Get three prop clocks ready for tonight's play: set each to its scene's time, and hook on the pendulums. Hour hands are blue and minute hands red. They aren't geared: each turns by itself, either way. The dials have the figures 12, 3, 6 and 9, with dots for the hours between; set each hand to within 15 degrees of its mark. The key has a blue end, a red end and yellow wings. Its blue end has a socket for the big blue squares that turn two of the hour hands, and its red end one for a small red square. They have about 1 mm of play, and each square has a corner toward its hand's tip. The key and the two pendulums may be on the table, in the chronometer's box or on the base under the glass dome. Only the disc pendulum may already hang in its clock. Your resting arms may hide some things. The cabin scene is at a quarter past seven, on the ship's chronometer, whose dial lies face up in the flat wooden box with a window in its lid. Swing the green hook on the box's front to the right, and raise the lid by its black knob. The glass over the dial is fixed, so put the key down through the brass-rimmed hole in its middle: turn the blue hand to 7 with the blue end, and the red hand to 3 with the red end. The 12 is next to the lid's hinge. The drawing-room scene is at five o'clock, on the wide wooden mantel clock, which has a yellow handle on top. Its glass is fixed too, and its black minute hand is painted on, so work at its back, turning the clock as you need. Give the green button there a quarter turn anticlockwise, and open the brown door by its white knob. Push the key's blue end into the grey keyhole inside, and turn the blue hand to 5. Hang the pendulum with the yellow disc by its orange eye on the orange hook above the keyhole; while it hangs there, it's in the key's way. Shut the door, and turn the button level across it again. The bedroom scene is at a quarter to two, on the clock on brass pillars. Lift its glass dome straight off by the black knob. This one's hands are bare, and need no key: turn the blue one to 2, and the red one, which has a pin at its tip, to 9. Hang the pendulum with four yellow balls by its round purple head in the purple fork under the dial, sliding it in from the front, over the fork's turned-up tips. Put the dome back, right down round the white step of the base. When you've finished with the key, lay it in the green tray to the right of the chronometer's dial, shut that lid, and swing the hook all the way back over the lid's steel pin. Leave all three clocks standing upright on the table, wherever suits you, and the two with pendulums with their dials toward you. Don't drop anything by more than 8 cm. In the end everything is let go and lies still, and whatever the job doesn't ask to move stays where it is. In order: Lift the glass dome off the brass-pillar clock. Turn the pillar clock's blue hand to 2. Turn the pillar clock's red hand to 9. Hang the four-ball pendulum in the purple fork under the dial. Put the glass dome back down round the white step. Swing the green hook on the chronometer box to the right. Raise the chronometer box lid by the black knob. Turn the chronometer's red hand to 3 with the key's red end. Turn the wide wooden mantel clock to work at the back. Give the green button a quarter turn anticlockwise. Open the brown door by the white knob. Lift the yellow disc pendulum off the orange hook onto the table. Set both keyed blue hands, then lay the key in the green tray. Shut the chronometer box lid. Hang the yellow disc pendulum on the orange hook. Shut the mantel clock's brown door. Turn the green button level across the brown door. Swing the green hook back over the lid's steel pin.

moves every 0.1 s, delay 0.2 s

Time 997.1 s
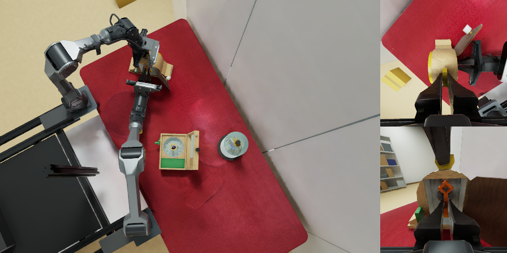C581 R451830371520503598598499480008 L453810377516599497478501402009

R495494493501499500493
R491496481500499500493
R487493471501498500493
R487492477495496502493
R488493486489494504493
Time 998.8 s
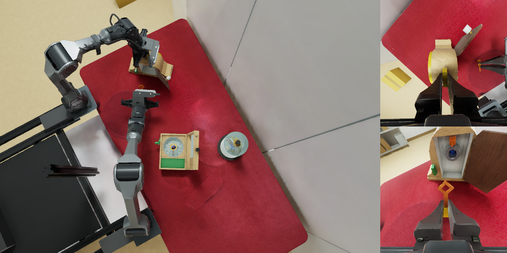C581 R444835342498567574599509494008 L453810377516599497478501402009

R504498463484498500493
R504497465486499500493
R505496462485499499493
R506496459484499499493
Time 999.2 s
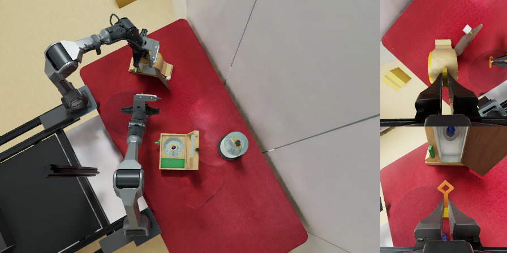C581 R445835329496581559599509494008 L453810377516599497478501402009

R506496460484499499493
R508504465482500499493
R510513469478500498493
R514515473476501497493
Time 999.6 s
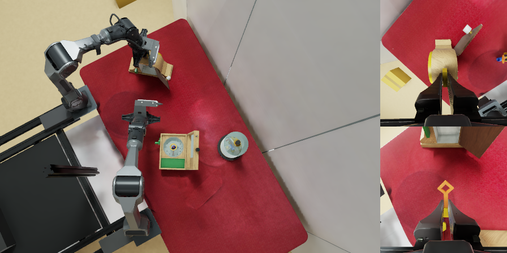C581 R446835317496590544599508493008 L453810377516599497478501402009

R516515477476502497493
R518515476476502497493
R518513476476503496493
R513516483480502497493
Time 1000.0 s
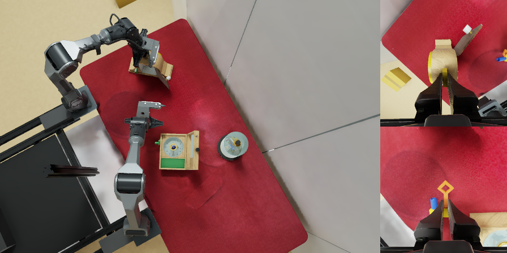C581 R450839309498598519599504490008 L453810377516599497478501402009

R507517490485501499493
R504517495489500500493
R503515496492500500493
R502512497493500500493
